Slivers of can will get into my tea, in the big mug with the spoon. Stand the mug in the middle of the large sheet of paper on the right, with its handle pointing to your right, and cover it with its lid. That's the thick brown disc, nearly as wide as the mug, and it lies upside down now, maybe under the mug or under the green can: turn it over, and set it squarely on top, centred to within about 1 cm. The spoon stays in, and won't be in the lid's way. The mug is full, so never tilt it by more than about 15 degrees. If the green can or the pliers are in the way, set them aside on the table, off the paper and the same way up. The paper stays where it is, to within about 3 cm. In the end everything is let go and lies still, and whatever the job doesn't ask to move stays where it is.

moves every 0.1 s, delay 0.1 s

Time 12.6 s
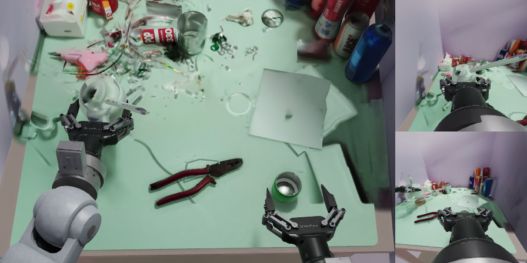C566 R540726328489537592599505510101e605675192 L451726374504540591600500496093e404704223

L526504505499504500490e499501516
L536507506499506500490e499501520
L540508509500507501490
L541512509500507500490
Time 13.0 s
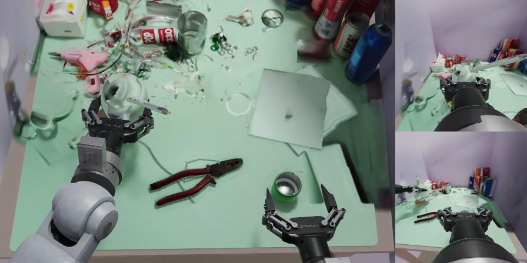C566 R540726328489537592599505510101e605675192 L461727375509541591600500490093e404705228

L542514508500508500490
L530519506500506500490
L520521504499504500490e499499513
L509522501e495498508
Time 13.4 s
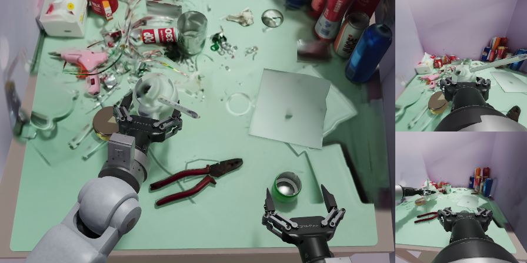C566 R540726328489537592599505510101e605675192 L476732378518540590598500480093e408706235

L503518501
L499516500
L500513500
L501510500
